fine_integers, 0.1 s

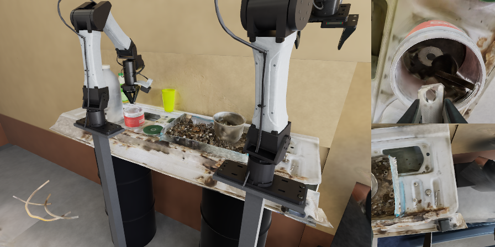R 270 -358 411, 49 -1 -87, -2 -100 0, 98. L 263 388 127, 2 2 -100, -91 -41 -2, 19. Camera -448 -387 440, 77 50 -40, 54 -84 0
26987,-35800,41137,30331,-372,7891,9820,26288,38759,12713,-26209,16891,-116,1916

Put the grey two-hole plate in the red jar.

26987,-35791,41147,30333,-371,7899,9820,25789,38693,9199,-26350,16951,167,1159
